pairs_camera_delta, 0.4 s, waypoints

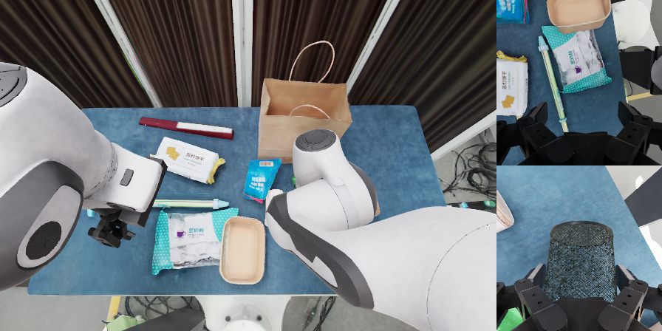R 187 167 691, 22 65 73, -49 72 -49, 82. L -203 82 490, 0 43 90, -22 88 -42, 85. Camera 776, 0 -40 -92

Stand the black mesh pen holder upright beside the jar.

R: position x=+19 y=+9 z=-21 rotation rx=+13.8 ry=-17.4 rz=+9.4 grip=-40 | L: position x=+0 y=+0 z=+0
